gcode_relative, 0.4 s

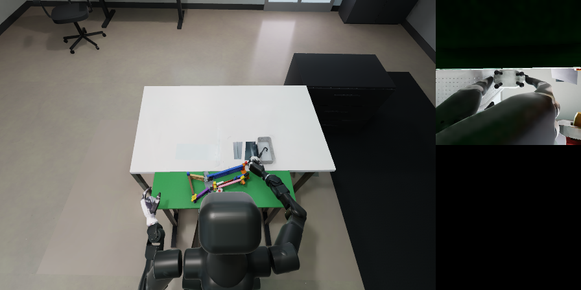R 603 -239 16, 93 -13 -34, 15 99 1, 45, tips 2 84 169, 2 146 186, -10 96 122, -27 101 119, -48 106 117. L 360 342 168, 77 -49 41, 55 83 -3, 54, tips -5 91 166, -4 160 173, 7 110 114, 24 113 115, 42 111 114. Camera -88 40 1249, 56 -3 -83, -4 -100 1

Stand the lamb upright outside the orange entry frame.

T1 G91 G1 X-8.1 Y0.4 Z7.8 A0.1 B0.1 C0.2 S0.0
T2 G91 G1 X0.0 Y0.0 Z0.0 A0.0 B0.0 C0.0 S56.6
